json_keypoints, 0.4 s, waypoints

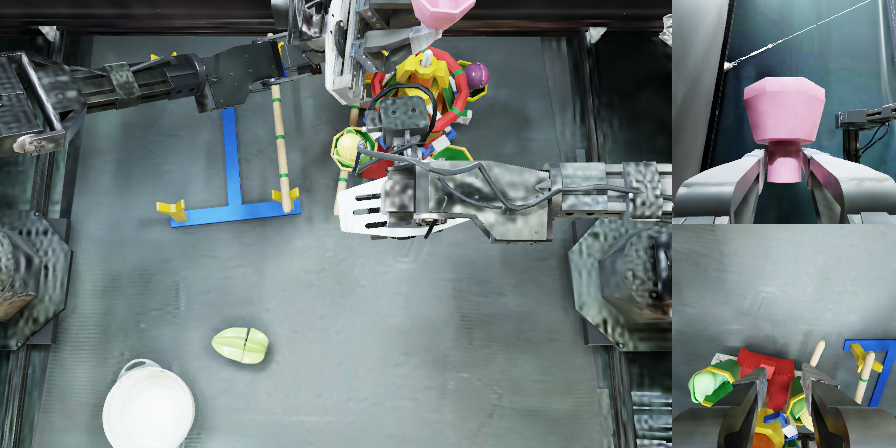R 44 -97 194, 18 2 -98, -11 99 0, 25. L 224 -124 342, -7 -84 54, -99 11 5, 24. Camera -151 -21 908, 26 0 -97, 0 -100 0
{"right": {"points": [23.0, -99.8, 311.7, 46.7, -119.8, 193.6, 41.9, -75.0, 193.7]}, "left": {"points": [232.5, -23.0, 277.4, 202.7, -121.1, 343.4, 246.0, -126.1, 341.2]}}

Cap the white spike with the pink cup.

{"right": {"points": [23.2, -99.8, 311.8, 46.7, -119.5, 193.7, 41.8, -75.3, 193.7]}, "left": {"points": [227.5, -29.3, 268.2, 208.4, -126.7, 336.3, 228.3, -128.6, 336.3]}}
